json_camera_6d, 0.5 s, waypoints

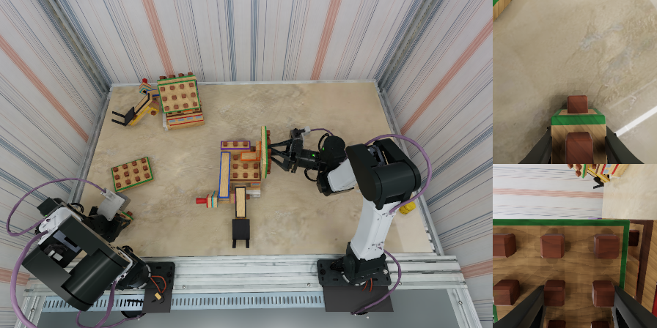R 75 -38 844, -97 -20 13, 2 46 89, 45. L -382 174 851, 26 6 96, 87 42 -26, 31. Camera 845, -1 -49 -87
{"right": {"position": [0.075, -0.038, 0.844], "rotation": [0.240, -0.863, 0.445, 0.022, 0.463, 0.886], "gripper": 0.045}, "left": {"position": [-0.382, 0.174, 0.851], "rotation": [0.417, -0.907, -0.059, 0.870, 0.418, -0.261], "gripper": 0.031}}

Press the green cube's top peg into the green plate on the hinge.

{"right": {"position": [0.074, -0.035, 0.848], "rotation": [0.247, -0.849, 0.466, 0.034, 0.488, 0.872], "gripper": 0.000}, "left": {"position": [-0.374, 0.162, 0.820], "rotation": [0.415, -0.909, -0.050, 0.875, 0.413, -0.253], "gripper": 0.000}}
